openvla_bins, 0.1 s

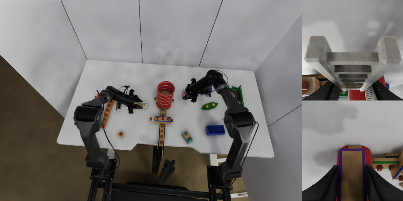R 197 -30 1035, -49 38 78, -10 87 -48, 31. L -64 27 1074, 69 30 66, -1 -91 42, 31. Camera 993, 1 -49 -87

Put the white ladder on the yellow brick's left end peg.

128 128 128 128 128 128 0 129 124 127 151 139 151 0
